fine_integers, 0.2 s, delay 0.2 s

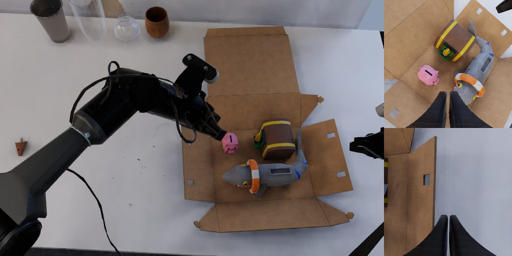R 356 -400 69, 29 44 -85, 11 -90 -43, 1. L 325 -31 238, 22 -58 -78, -71 -64 28, 3. Camera -3 3 857, 44 1 -90, 5 -100 2
35646,-40001,6881,-26487,-622,-4276,111,32509,-3126,23782,24022,-9373,6019,306

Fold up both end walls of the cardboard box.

35160,-39629,4102,-26091,-420,-3739,114,30750,2458,26864,25444,-6145,5132,126
